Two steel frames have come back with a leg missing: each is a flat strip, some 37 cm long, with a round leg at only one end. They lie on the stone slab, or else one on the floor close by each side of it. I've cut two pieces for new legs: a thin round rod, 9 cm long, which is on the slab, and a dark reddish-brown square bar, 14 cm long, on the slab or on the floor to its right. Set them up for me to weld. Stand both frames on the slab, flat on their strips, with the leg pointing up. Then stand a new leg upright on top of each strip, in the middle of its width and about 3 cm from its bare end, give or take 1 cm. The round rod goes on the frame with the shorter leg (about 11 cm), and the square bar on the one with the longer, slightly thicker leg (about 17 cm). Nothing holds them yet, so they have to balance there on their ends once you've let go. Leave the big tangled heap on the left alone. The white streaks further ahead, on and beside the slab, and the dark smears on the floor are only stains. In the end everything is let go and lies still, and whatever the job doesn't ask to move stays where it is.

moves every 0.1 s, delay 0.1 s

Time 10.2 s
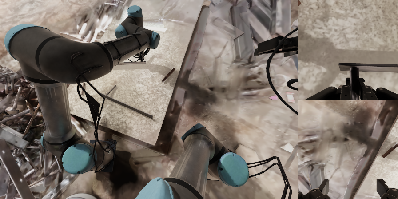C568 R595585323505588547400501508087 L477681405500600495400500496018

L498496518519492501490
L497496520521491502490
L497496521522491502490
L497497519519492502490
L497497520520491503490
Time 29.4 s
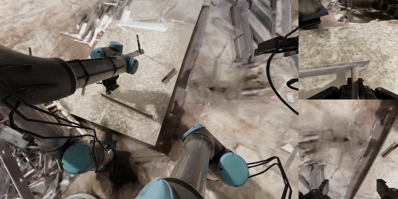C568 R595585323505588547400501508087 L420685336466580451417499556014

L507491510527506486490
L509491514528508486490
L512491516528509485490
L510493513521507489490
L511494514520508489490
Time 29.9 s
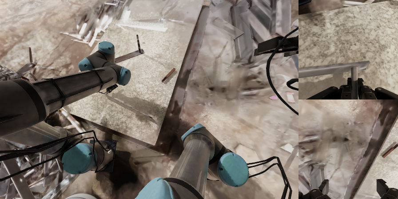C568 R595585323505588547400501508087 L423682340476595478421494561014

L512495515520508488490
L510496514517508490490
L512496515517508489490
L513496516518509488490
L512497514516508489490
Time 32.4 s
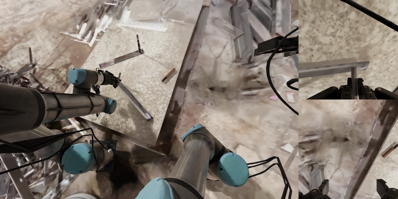C568 R595585323505588547400501508087 L440679359537582544440485579014

L505501503506503493490
L503501502505502495490
L503502502505502494490
L503502502505503493490
L503502502506503492490
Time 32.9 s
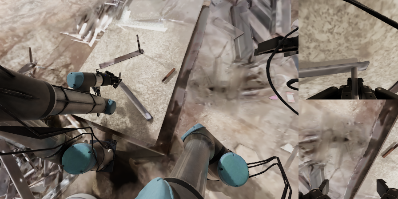C568 R595585323505588547400501508087 L441679360544577547441485579014

L503502502507503491490
L503502501507503491490
L503502501506502492490
L502502500508503489490
L502503500510503486490
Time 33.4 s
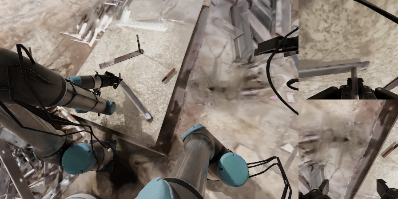C568 R595585323505588547400501508087 L442679361552569551442485580014

L501502500510503486490
L501502500510502486490
L500502499510502487490
L499502499507501490490
L499501499505501493490
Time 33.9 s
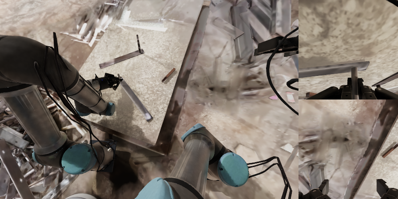C568 R595585323505588547400501508087 L442679361562555556441485580014

L499501499503500496490
hold
hold
hold
hold
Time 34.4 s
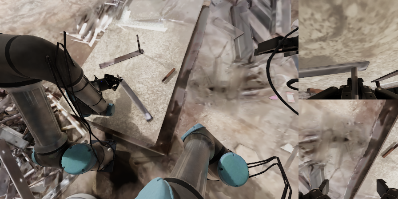C568 R595585323505588547400501508087 L442680361564552557441485579014

hold
hold
hold
hold
L500500500500500500535
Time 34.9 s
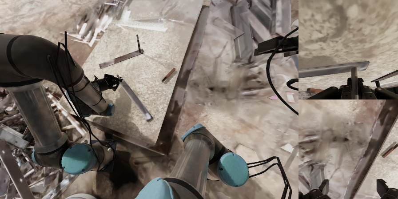C568 R595585323505588547400501508087 L442680361564551557441485579014

L500500500500500500535
L500500500500500500535
L500500500500500500535
L500500500500500500531
L500500500500500500515
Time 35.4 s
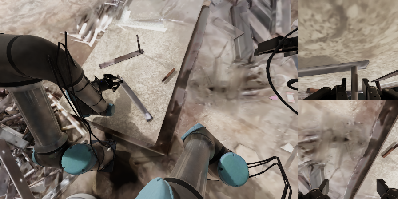C568 R595585323505588547400501508087 L442680361564551557441485579048

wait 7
L497497496
L493494493
L489491489
L488491489
L487490488
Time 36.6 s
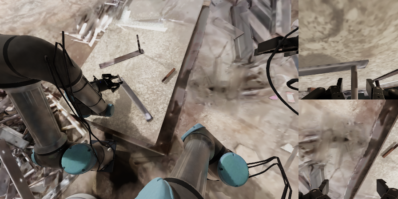C568 R595585323505588547400501508087 L440678359564551558441485579049

L486489487
L485488486
L485487486
L484487485
L487489487
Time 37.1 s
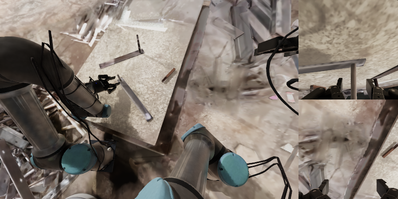C568 R595585323505588547400501508087 L436675355564551557441485579049

L487489487
L486489487
L486489487
L489491490
L493494493
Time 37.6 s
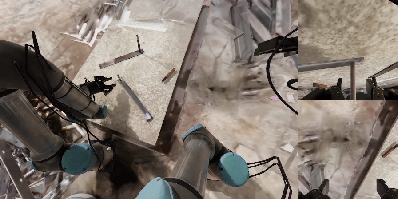C568 R595585323505588547400501508087 L432672351564551558441485579048

L496496496
L498498498
hold
hold
hold
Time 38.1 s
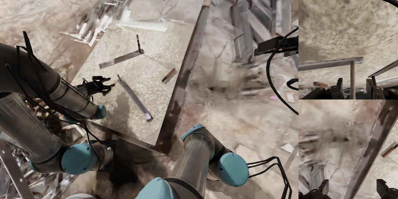C568 R595585323505588547400501508087 L431671350564551557441485579048

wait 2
L499500500501501502500
L497501501502502504500
L494501502504502506500
L491502504506503509500
L488502505507504511500
L486503505509505514500
L483503506510507517500
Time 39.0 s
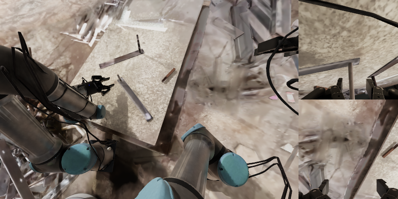C568 R595585323505588547400501508087 L429671351561554558445476580048

L481503506511508519500
L478503507512509522500
L476503507513511524500
L474503507514512526500
L472503506514513527500
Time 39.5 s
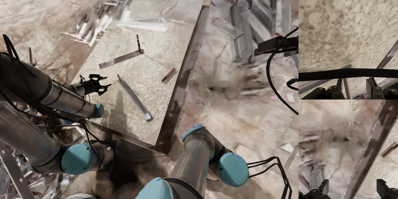C568 R595585323505588547400501508087 L423672353555559560461455580048

L470503505514514529500
L469503504514516530500
L467503503514517532500
L466503502513519533500
L465502500512520534500
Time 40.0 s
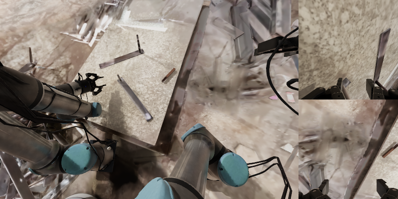C568 R595585323505588547400501508087 L413673354545565561491436576048

L464502499511521535500
L463502497511522535500
L463501496510523535500
L463501494508524535500
L463501493507524535500
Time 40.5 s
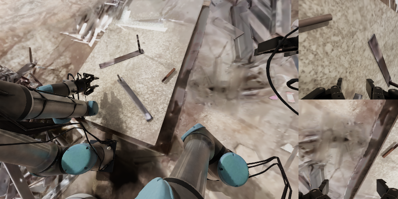C568 R595585323505588547400501508087 L403674353533573560532431566048

L463500491506525535500
L463500490505525534500
L464499489504525534500
L465499488502526533500
L466499487501525531500
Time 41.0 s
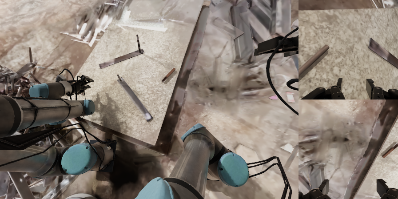C568 R595585323505588547400501508087 L392674350521579557569447549048

L467498486500525530500
L469498486499525528500
L470497486499524527500
L472497486498523525500
L474497486498522523500
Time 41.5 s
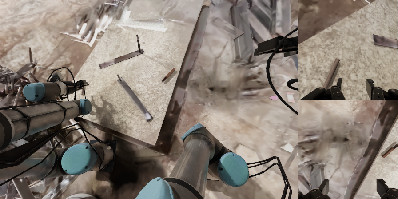C568 R595585323505588547400501508087 L382674345510584553592472527048

L476497486497520521500
L479497487497518519500
L481498489497516516500
L484498490497514514500
L486498492498512512500
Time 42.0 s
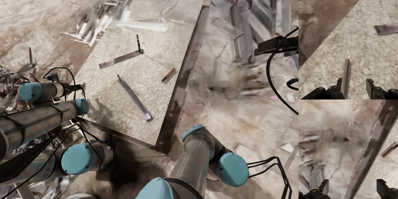C568 R595585323505588547400501508087 L376673341503587549599492509048

L489498494498510509500
L492498496499507507500
L495499498499504504500
L497499499500502502500
hold
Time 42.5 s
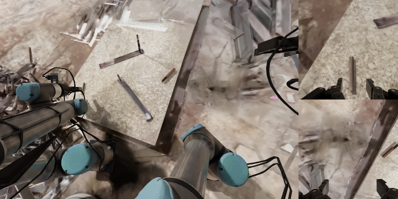C568 R595585323505588547400501508087 L373673339500588547600500500048

hold
hold
hold
hold
L500505504
L500510506
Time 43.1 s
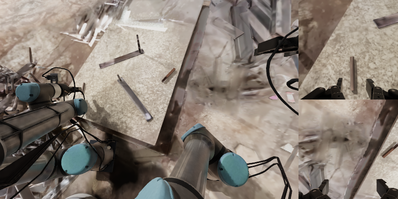C568 R595585323505588547400501508087 L373672339500588547600500500048

L500515508
L500515508
L501516508
L501516507
L501516507499499500500
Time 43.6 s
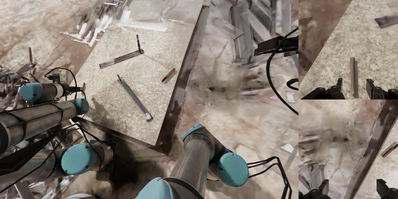C568 R595585323505588547400501508087 L373676342500588548600500500048

L500515507
L500514506
L500513506
L500511505
L501510505
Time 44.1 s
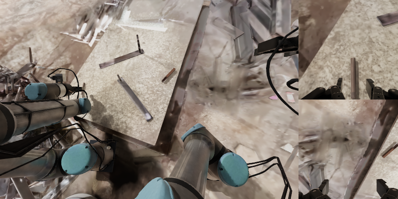C568 R595585323505588547400501508087 L373681344500588547600500501048

L501509504
L501509504
L501507503
L500506503
L500506502
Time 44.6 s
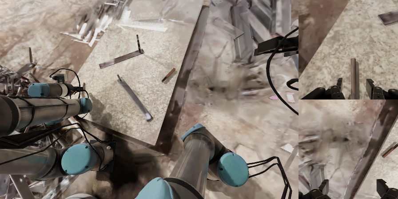C568 R595585323505588547400501508087 L373683345500588547600500501048

L500505502
L500505502
L501505502
L501505502
L501505502
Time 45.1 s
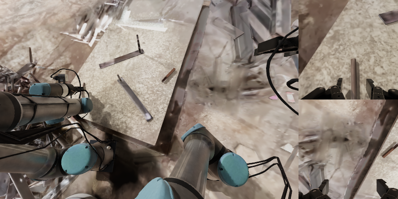C568 R595585323505588547400501508087 L373684346500588547600500501048

L501505502
L500505502
L500505502
L500505502
L500505502
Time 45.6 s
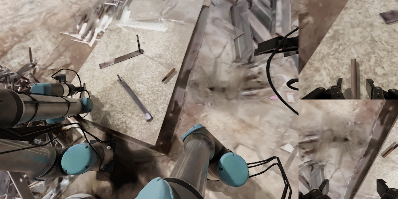C568 R595585323505588547400501508087 L373685346500588547600500501048

L501504501
L501504501
L501504501
L501503501
L500502500
